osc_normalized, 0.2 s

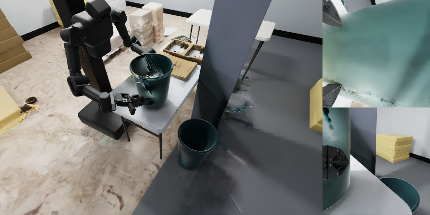R 579 -165 126, 60 69 -40, -20 -35 -91, 0. L 459 44 133, 51 -84 -22, -86 -52 0, 108. Camera 1067 -845 1010, -34 57 -75, 86 51 -1

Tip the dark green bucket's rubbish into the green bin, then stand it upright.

[0.012, 0.002, 0.100, 0.014, -0.015, -0.002, 1.00, 0.005, 0.002, 0.093, -0.006, -0.007, -0.001, -1.00]
